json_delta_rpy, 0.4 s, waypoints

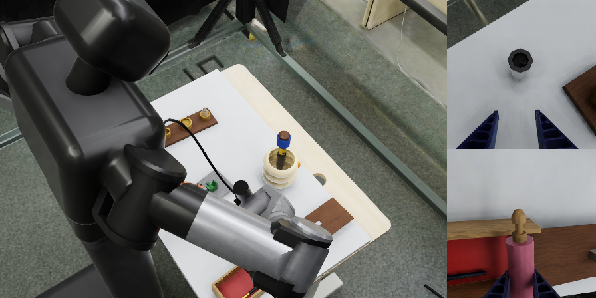R 306 -243 98, 27 9 -96, 95 13 28, 21. L 174 314 45, 39 51 -77, 81 -58 3, 36. Camera -134 -641 1369, 32 47 -83, 83 -56 0

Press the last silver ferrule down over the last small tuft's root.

{"right": {"position": {"x": -0.4, "y": 0.2, "z": 0.3}, "rotation": {"roll": 0.1, "pitch": 0.2, "yaw": -0.3}, "grip": 0.00}, "left": {"position": {"x": 25.4, "y": 14.9, "z": 3.8}, "rotation": {"roll": 3.4, "pitch": -0.1, "yaw": 19.8}, "grip": 0.36}}
